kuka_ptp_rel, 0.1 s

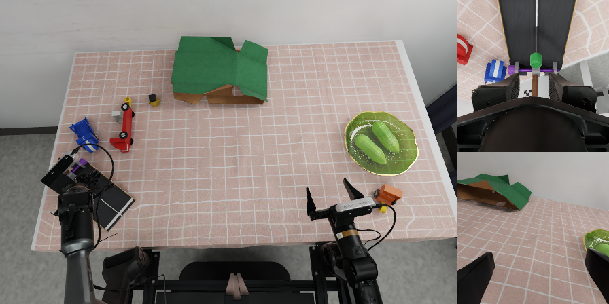R joints 5 -2 1 2 18 -13, 178 -274 146, 96 11 -25, 16 -97 18, 100. L joints 19 55 -38 23 47 -44, 204 431 164, 39 44 -81, -77 64 -2, 35. Camera -6 1 915, 37 0 -93, -4 -100 -2

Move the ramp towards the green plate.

L: PTP_REL {A1 0.59, A2 0.31, A3 0.39, A4 0.02, A5 -0.85, A6 0.32}
L: GRIP(36.1)
